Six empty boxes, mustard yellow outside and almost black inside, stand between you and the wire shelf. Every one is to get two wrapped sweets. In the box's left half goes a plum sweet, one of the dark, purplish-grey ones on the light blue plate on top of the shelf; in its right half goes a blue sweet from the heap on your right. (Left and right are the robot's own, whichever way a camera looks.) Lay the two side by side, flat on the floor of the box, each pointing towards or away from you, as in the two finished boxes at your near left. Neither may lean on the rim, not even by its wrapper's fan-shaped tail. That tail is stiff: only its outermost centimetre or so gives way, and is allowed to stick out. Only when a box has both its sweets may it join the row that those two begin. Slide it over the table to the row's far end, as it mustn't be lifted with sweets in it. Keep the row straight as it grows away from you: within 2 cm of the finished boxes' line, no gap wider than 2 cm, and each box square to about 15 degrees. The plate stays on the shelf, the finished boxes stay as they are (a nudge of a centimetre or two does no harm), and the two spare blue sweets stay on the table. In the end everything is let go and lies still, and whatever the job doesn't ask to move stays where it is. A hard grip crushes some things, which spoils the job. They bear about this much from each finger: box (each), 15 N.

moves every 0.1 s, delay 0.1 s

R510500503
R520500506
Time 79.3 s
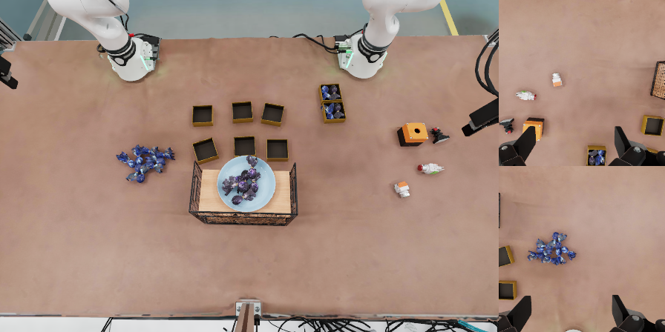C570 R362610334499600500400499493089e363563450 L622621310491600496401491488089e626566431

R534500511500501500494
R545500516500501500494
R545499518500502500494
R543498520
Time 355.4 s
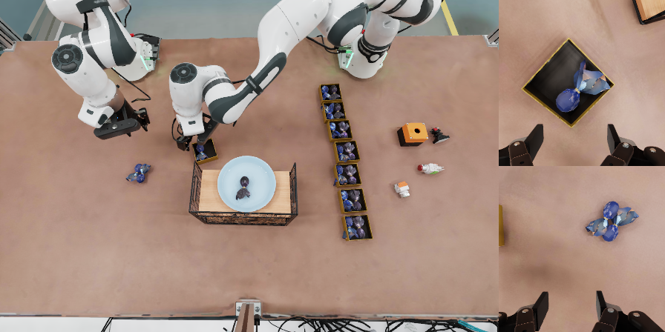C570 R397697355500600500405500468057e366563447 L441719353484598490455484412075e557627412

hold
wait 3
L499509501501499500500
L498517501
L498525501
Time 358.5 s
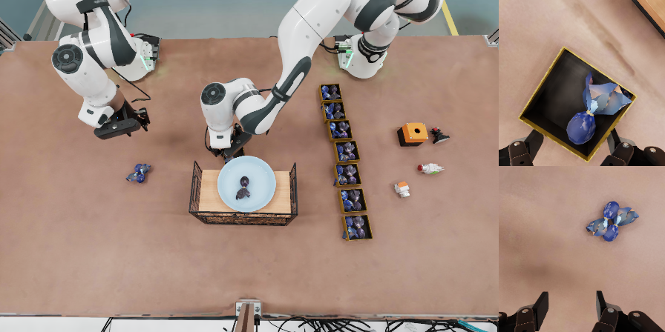C570 R397697355500600500405500468057e366563447 L477732352501600498429500429075e568610407

L558492514
L559492514
L554492515501501502500
L556491515
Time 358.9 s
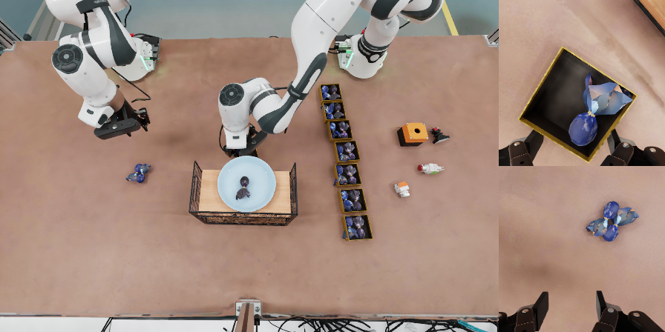C570 R397697355500600500405500468057e366563447 L490732352502600499430500429075e574601407

L558491515501500502500
L554491514
L556491514
L558491513501500502500
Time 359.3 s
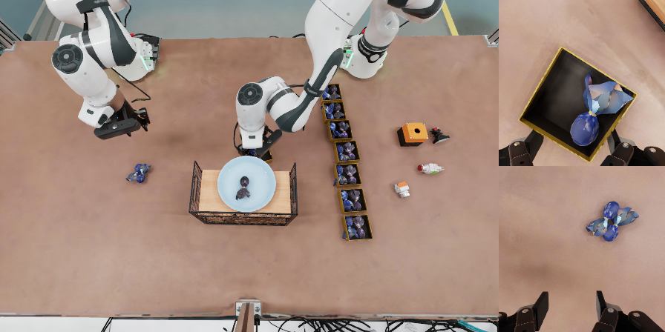C570 R397697355500600500405500468057e366563447 L503732352502600499430500428075e580595407

L553492514
L556492514
L558492514
L553492514501500502500
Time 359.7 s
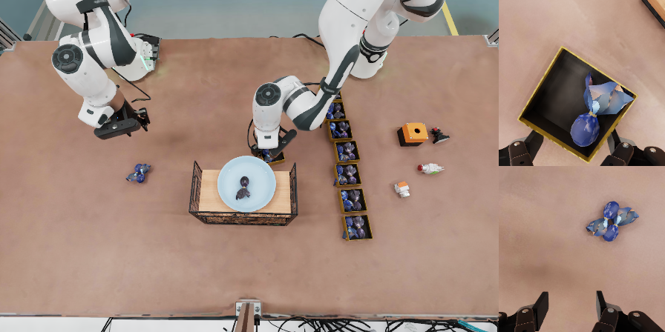C570 R398697355500600500405500468057e366563447 L515732352502600499431501428075e585589408

L553492513
L549492513500499502500
L545492513
L536492513
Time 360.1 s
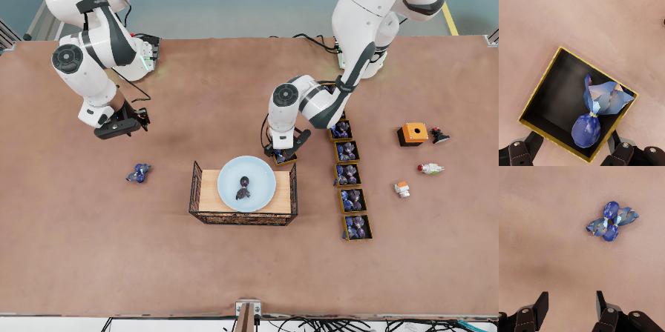C570 R398697355500600500405500468057e366563447 L527732352502600500431501427075e590586409

L532492512
L528492511
L527493510
L526493509
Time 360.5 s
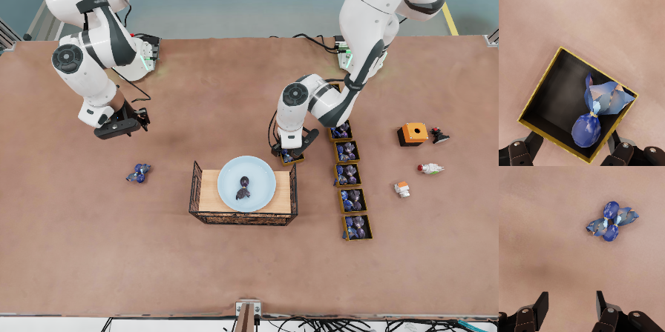C570 R398697355500600500405500468057e366563447 L533732352502600499432501427075e593584409

L525493509500499502500
L523493509
L522493509
L522494509
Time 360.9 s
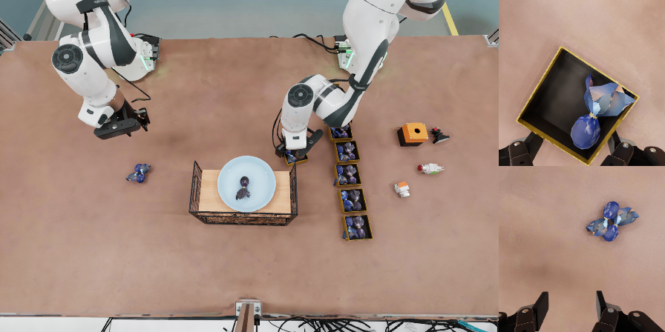C570 R398697355500600500405500468057e366563447 L536733352503600500432501426075e594583409

L521493509
L518493509
L516492510
L514492511
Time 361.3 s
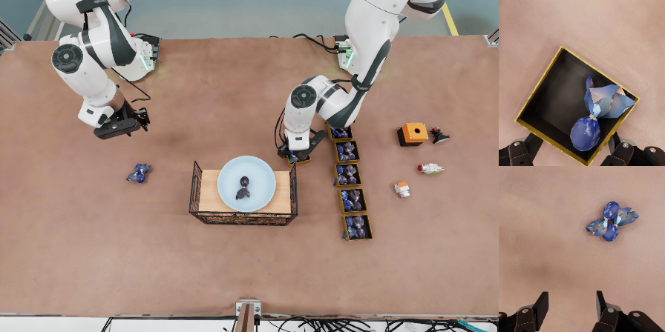C570 R398697355500600500405500468057e365563447 L538733351503600500432502426075e595583409

L513492511
L513492511
L513493512
L512496512
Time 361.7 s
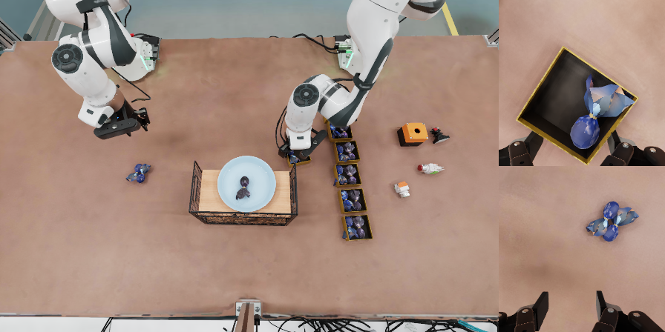C570 R398697355500600500405500468057e365563447 L539732351501600498432500427075e596582410

L510499512
L506503509
L501504505
L498504502
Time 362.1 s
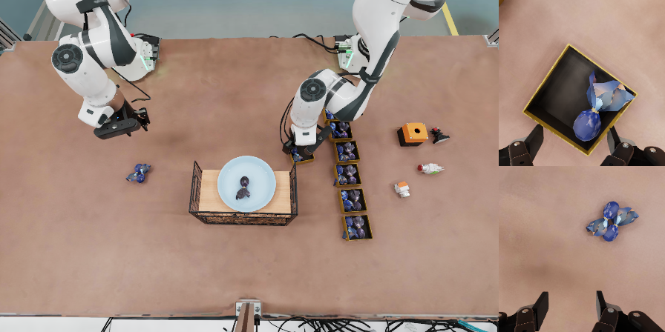C570 R398697355500600500405500468057e365563447 L542730354501600499432500426075e598579413

L497503499
L496503499
L496503499
L496503499
L496503499
L496503498
L497503498
L497503498
L497502498
L498502498
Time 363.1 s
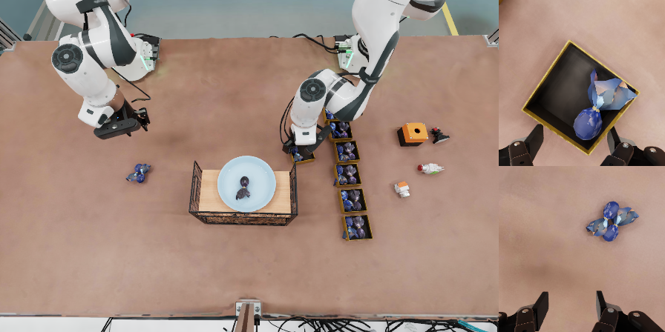C570 R398697355500600500405500468057e365563447 L542731354501600499432500426075e598579412

L498501498
hold
hold
hold
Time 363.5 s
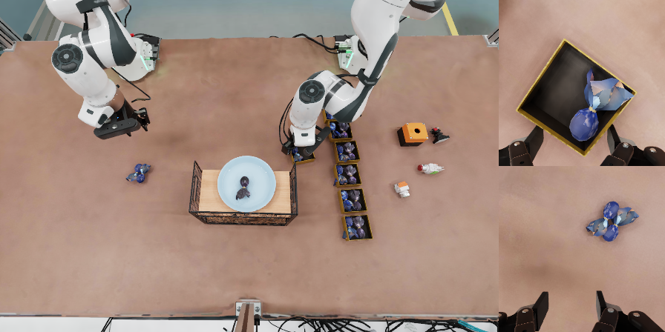C570 R398697355500600500405500468057e365563447 L542731354500600499432500426075e597580412

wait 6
L506499499
L511499497500499500500
L519500490
L526501483499498501500
L530502472498498501500
L531503464497497501500
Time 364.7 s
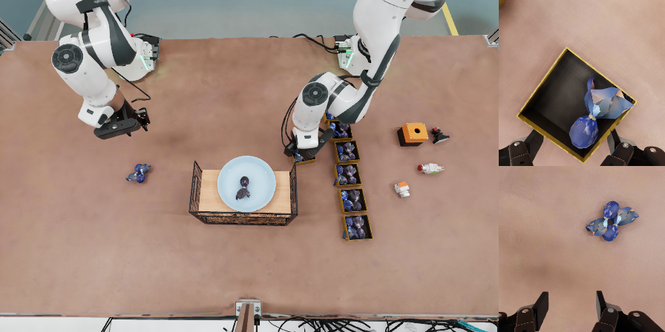C570 R397697355500600500405500468057e365563447 L545731351500600499433500425075e598580411

L524504457497497501500
L517505451497497501500
L508506457497498502500
L505507455497498501500
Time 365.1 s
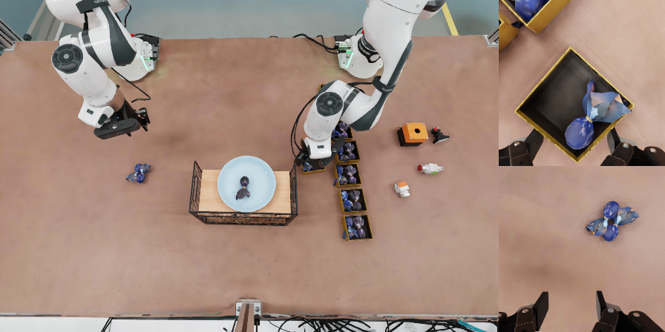C570 R397697355500600500405500468057e365563447 L552731340500600497436497423075e600581408

L504507453497498501500
L504506455498498501500
L505506452498498501500
L507505450498498501500
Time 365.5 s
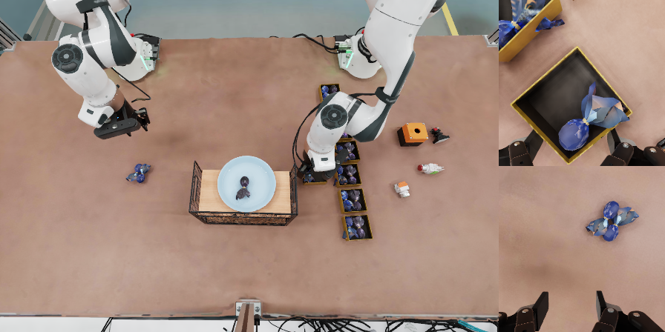C570 R397697355500600500405500468057e365563447 L552732328498600493438493421075e600585403

L508505454
L508504453498498500500
L507504451498498500500
L507504455499498500500
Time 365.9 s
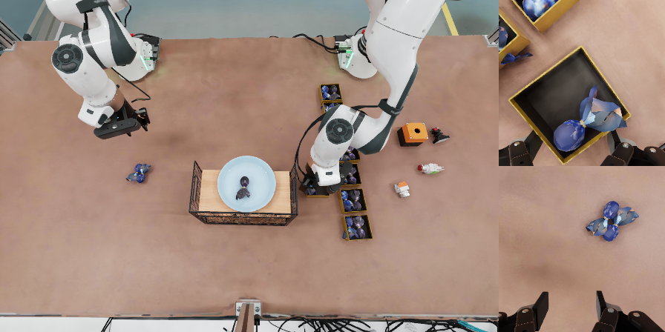C570 R397697355500600500405500468057e365563447 L554732315497599490440490420075e600590398

L507504453499498500500
L508505450498497501500
L508505453
L508505452498498500500
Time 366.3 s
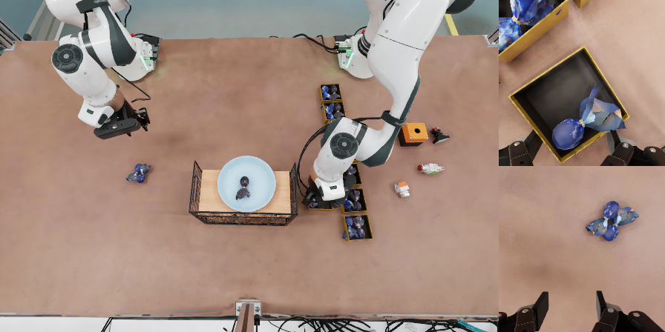C570 R397697355500600500405500468057e365563447 L555732302496599488443488419075e600595393

L508505450499498500500
L507504453499498500500
L508505451498498501500
L508505448498498501500
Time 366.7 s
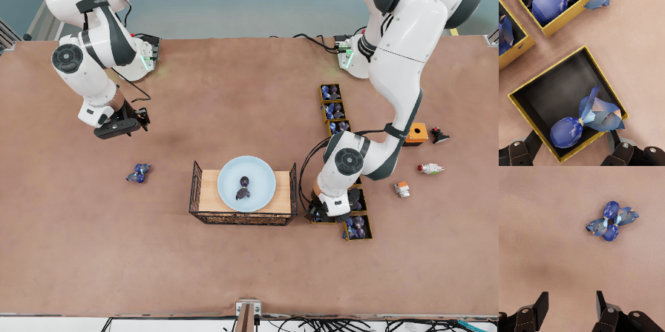C570 R397697355500600500405500468057e365563447 L556732290495599485445485418075e600602388

L509505452498498501500
L509505450498498500500
L508505448498497500500
L508504451498498500500
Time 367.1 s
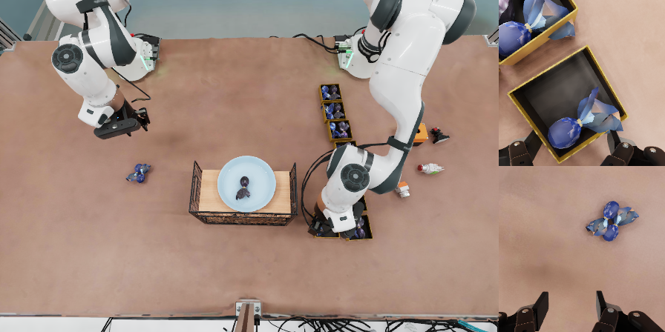C570 R397697355500600500405500468057e365563447 L557732277494598483448482417075e601609384

L507504452498498501500
L508504456
L508503460498498500500
L508503464
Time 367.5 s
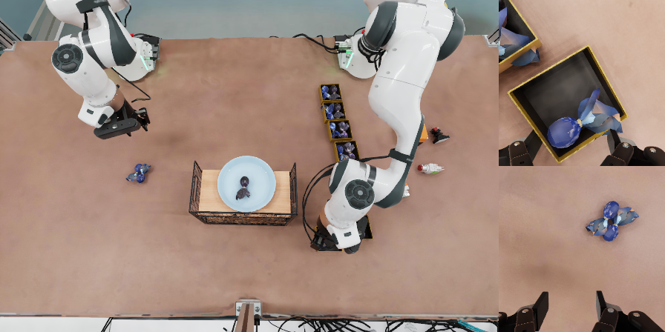C570 R397697355500600500405500468057e365563447 L558732265494598481450480416075e601619380

L507503471
L507501476499499500500
L507500479
L508499481
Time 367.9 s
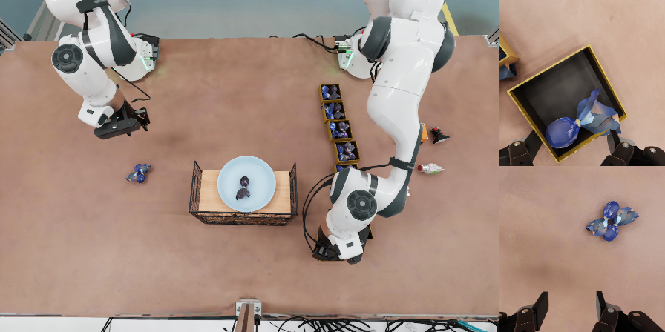C570 R397697355500600500405500468057e365563447 L558732259494598480451479415075e601626377

L509499483
L509499483499499500500
L509499484
L509500485
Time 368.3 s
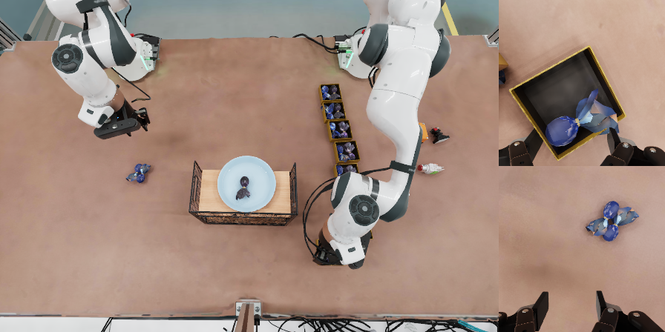C570 R397697355500600500405500468057e365563447 L558731255493598479452478415075e601631376

L508501489
L508501491
L508502493
L508502495
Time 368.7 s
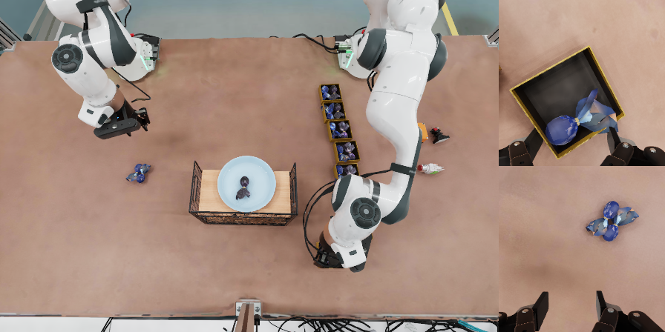C570 R397697355500600500405500468057e365563447 L558731253493597478452478415075e601633376

L508502495
L508501496
L508501496
L506501497
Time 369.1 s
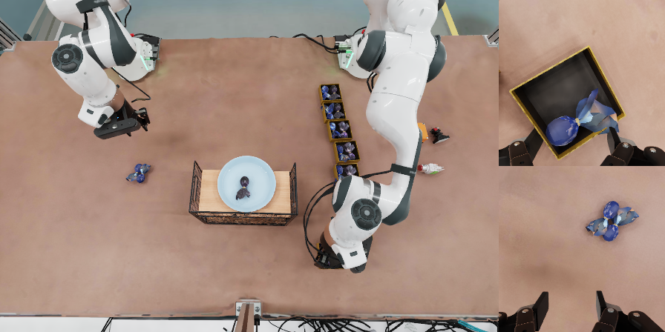C570 R397697355500600500405500468057e365563447 L559731252493597479452478415075e601635376

L504501498
hold
hold
hold
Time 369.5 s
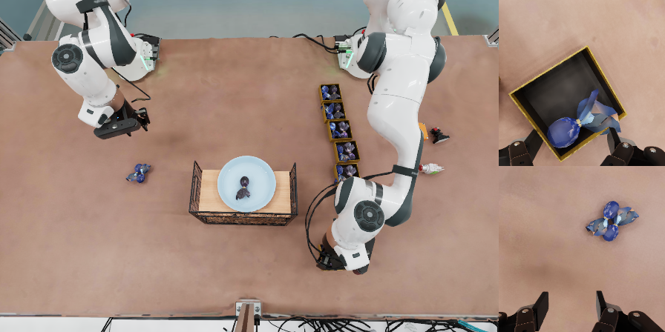C570 R397697355500600500405500468057e365563447 L560732252493597479452478415075e601636375

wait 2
L497491503
L494483506502500499500
L491464509502502499500
L489446511502504499500
L485431516501509498500
